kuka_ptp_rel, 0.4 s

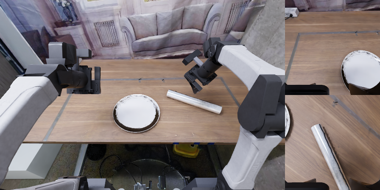R joints 0 110 103 -59 -7 -39, 428 -261 155, 40 11 -91, 61 -77 17, 74. L joints 0 72 72 -41 1 1, 337 245 229, 74 -2 -67, -3 -100 0, 74. Camera -59 26 618, 69 1 -72, 0 -100 -1

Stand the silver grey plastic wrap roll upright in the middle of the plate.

R: PTP_REL {A1 1.10, A2 11.42, A3 11.51, A4 -7.35, A5 1.79, A6 -9.28}
